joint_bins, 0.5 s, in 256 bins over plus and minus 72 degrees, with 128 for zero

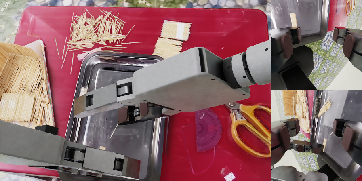R joints 145 -86 57 67 76 -86 -148, 531 -16 58, -6 77 -64, 6 -64 -77, 101. L joints -115 -94 133 -110 -43 96 -62, 420 -46 50, -5 -65 -76, -5 -76 65, 102. Camera 375 -136 611, 35 9 -93, 7 -99 -7

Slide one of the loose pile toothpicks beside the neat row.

127 128 128 130 127 128 129 255 128 128 128 128 128 128 128 255
